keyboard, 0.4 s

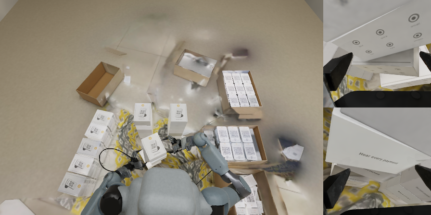R 30 1180 297, -85 53 -1, -36 -56 74, 101. L -115 1183 225, 58 54 61, 39 48 -79, 101. Camera 1499, 1 88 48, 100 -1 0

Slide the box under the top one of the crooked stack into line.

R> a13 r1 s8 q1 L> d16 r1 w6 q1
